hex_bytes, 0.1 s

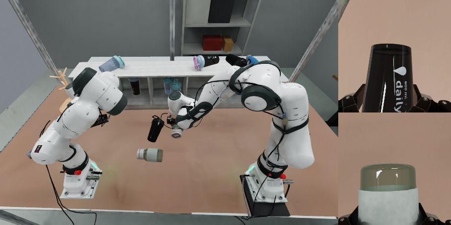R 58 891 759, 11 97 20, 98 -7 -20, 86. L -543 896 829, 12 99 11, 45 4 -89, 77. Camera 967, -1 70 71, 100 1 0

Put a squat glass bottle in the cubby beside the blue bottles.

82C8417EE7828057367D782F8027EE8567A6873946
